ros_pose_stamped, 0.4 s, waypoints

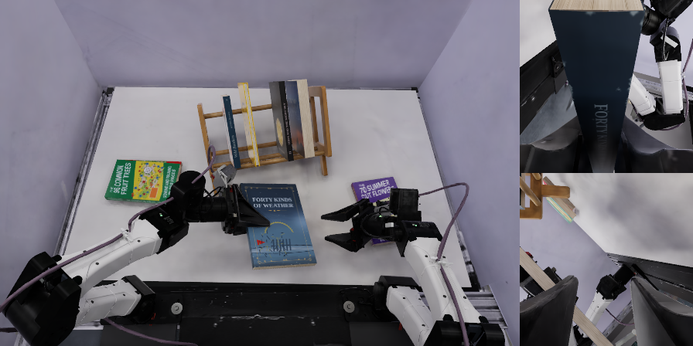R 177 -171 115, 39 69 -62, -70 -22 -68, 51. L 158 -1 197, 14 -95 -29, 10 -27 96, 15. Camera -157 14 953, 51 -1 -86, -1 -100 0
right_pose: {position: {x: 0.1772, y: -0.1709, z: 0.1152}, orientation: {x: -0.779, y: 0.449, z: 0.004, w: 0.437}}
right_gripper: {position: 0.0511}
left_pose: {position: {x: 0.1577, y: -0.0005, z: 0.1968}, orientation: {x: 0.798, y: 0.083, z: 0.024, w: 0.596}}
left_gripper: {position: 0.0149}

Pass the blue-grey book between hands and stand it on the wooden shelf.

right_pose: {position: {x: 0.1787, y: -0.1488, z: 0.1863}, orientation: {x: -0.746, y: 0.292, z: -0.053, w: 0.596}}
right_gripper: {position: 0.0561}
left_pose: {position: {x: 0.1541, y: 0.0264, z: 0.2226}, orientation: {x: 0.744, y: 0.036, z: 0.018, w: 0.667}}
left_gripper: {position: 0.0000}
